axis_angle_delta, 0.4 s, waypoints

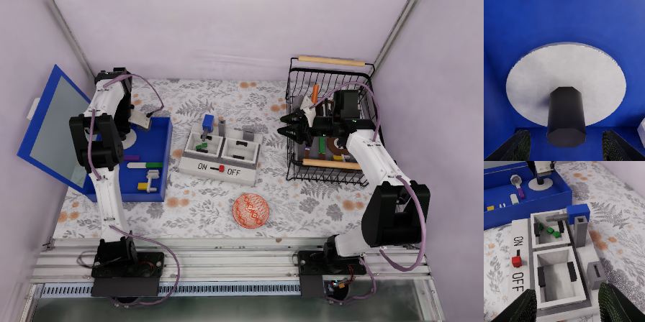R 349 -151 248, 33 85 -42, 93 -37 -1, 37. L 464 397 65, 0 28 -96, -100 1 0, 45. Camera -165 8 937, 50 -4 -87, -2 -100 4

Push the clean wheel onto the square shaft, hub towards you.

right position: 0.0 0.0 0.0; rotation: -0.08 0.90 -0.44 0.1; gripper: 3.8
left position: -0.1 0.8 -2.0; rotation: -0.01 0.13 -0.99 0.8; gripper: 4.5
